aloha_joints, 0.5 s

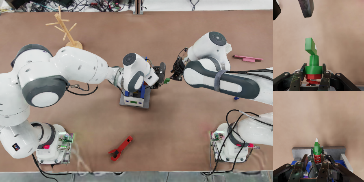R joints 10 -22 36 -151 34 143 120, 306 -177 222, 6 27 -96, -99 16 -2, 32. L joints -50 33 -16 -113 -31 174 70, 315 -122 99, 5 -52 -85, -98 15 -15, 39. Camera -86 22 1039, 34 0 -94, -1 -100 0
[-0.878, 0.585, -0.280, -1.969, -0.540, 3.033, 1.220, 0.46, 0.174, -0.378, 0.637, -2.632, 0.600, 2.495, 2.090, 0.38]

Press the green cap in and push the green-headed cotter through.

[-0.878, 0.585, -0.280, -1.969, -0.540, 3.033, 1.220, 0.79, 0.174, -0.374, 0.637, -2.632, 0.600, 2.497, 2.090, 0.38]
